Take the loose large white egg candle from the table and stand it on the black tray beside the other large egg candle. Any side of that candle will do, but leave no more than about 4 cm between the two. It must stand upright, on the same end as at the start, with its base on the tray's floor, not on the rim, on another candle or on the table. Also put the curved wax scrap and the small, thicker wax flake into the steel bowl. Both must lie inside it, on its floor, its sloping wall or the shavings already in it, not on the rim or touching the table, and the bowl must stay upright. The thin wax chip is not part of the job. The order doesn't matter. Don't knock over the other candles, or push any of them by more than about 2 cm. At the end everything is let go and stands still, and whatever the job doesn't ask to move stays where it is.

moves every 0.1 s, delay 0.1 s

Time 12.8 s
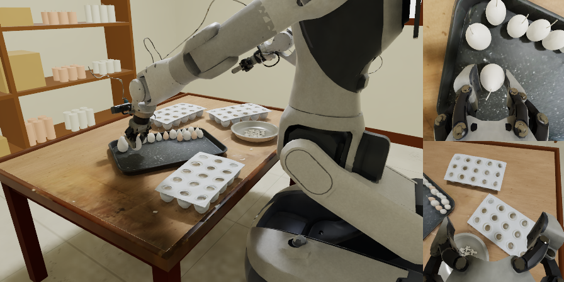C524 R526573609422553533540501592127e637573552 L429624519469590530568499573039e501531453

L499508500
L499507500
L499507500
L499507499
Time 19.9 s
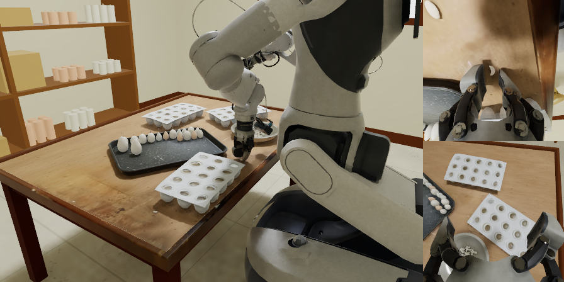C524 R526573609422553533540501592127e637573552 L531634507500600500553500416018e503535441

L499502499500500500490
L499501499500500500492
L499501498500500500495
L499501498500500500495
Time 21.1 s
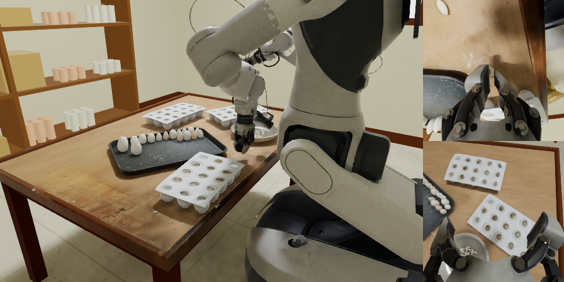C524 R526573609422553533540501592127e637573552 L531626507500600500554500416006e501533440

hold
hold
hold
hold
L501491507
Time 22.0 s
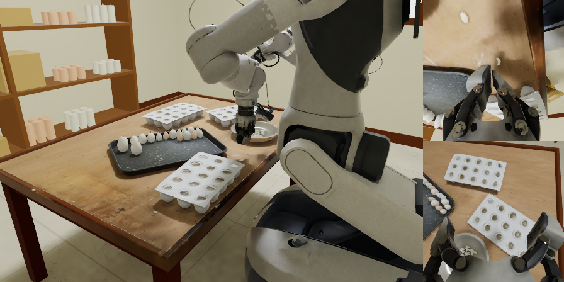C524 R526573609422553533540501592127e637573552 L533621515501600499554499416000e501532447

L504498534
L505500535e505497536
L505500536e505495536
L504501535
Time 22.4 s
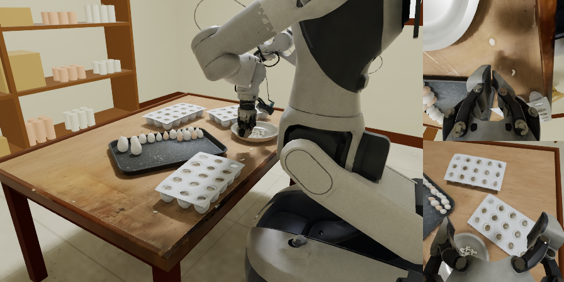C524 R526573609422553533540501592127e637573552 L535621529501600500554499416000e504533460

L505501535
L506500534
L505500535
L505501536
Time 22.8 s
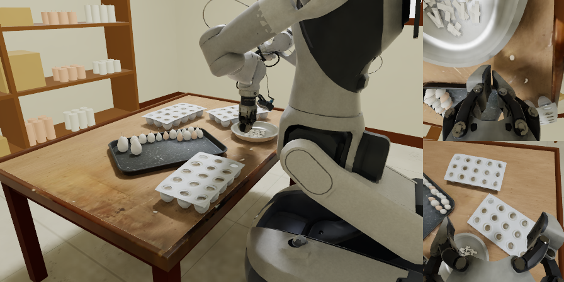C524 R526573609422553533540501592127e637573552 L537621543500600499554499416000e509533473

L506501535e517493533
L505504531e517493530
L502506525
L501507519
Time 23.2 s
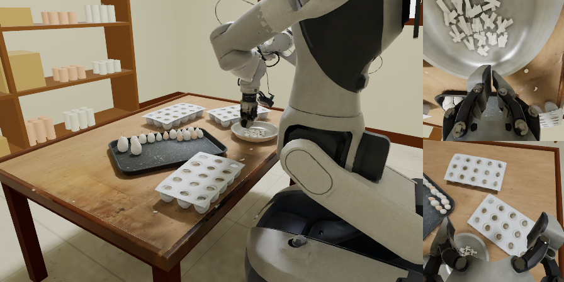C524 R526573609422553533540501592127e637573552 L540622555500600500554499416000e516531484

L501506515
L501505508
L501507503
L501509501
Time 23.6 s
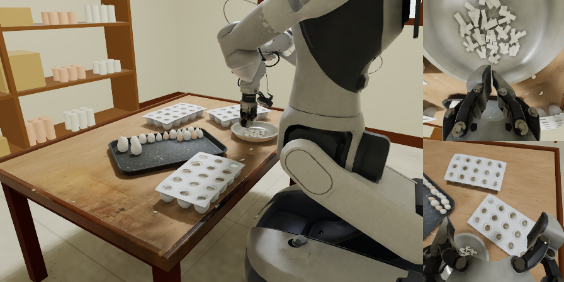C524 R526573609422553533540501592127e637573552 L540624560500600500554500416000e520531489

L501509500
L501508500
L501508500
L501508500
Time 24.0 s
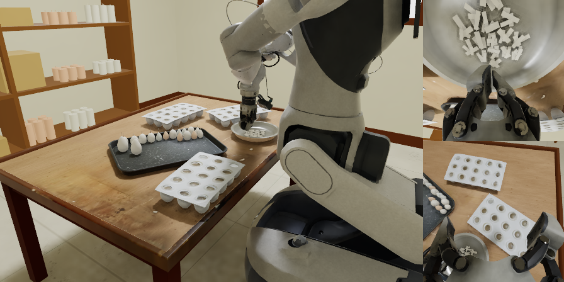C524 R526573609422553533540501592127e637573552 L540627560500600500554500416000e522532489

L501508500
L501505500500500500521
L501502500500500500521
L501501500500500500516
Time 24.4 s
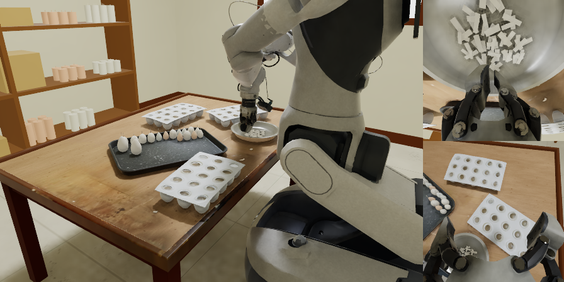C524 R526573609422553533540501592127e637573552 L540629560500600500554500416018e523533490

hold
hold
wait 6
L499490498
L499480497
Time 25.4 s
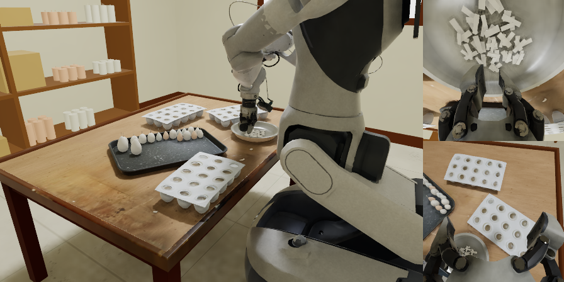C524 R526573609422553533540501592127e637573552 L540628559500600499554499416021e522533489

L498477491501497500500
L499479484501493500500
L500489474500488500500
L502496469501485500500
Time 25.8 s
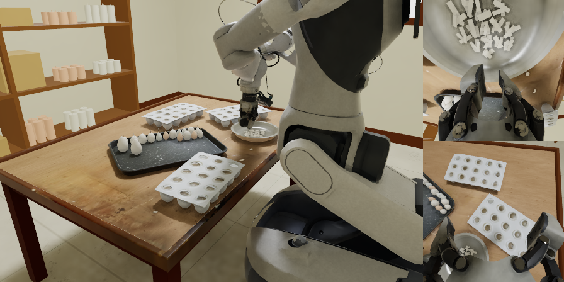C524 R526573609422553533540501592127e637573552 L539621553499600500563500422021e515532482

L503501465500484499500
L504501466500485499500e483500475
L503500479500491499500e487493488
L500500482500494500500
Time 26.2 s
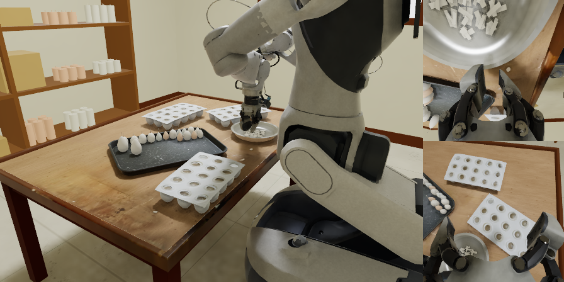C524 R526573609422553533540501592127e637573552 L540621541500600500577500437021e509534472

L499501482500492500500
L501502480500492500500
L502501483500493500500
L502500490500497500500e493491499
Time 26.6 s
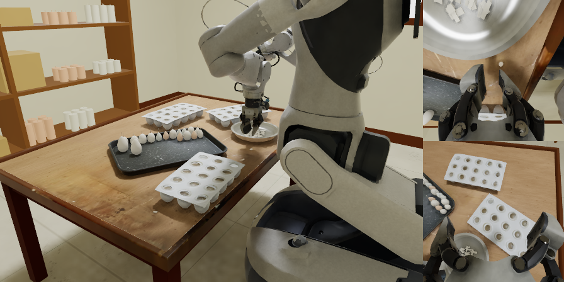C524 R526573609422553533540501592127e637573552 L540622535500600500584500446021e506533468

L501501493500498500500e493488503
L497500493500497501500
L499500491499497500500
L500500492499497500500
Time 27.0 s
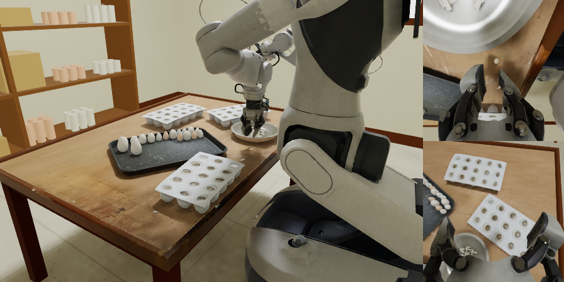C524 R526573609422553533540501592127e637573552 L540622532500600500586500449021e505531467

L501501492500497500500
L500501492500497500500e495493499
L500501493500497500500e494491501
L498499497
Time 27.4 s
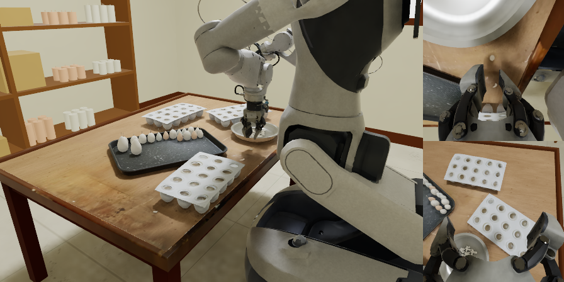C524 R526573609422553533540501592127e637573552 L540623529500600500589500454021e504530466

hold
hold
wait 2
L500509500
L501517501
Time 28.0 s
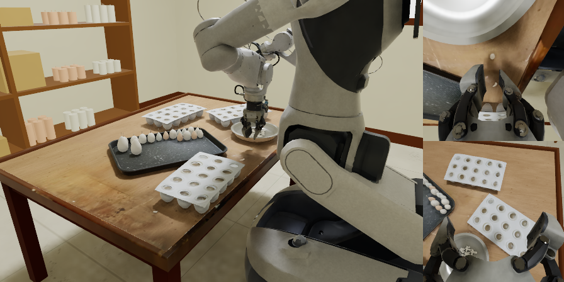C524 R526573609422553533540501592127e637573552 L540623529499600501589501454021e503529466

L502515500
L502512500
L501512500
L500512499
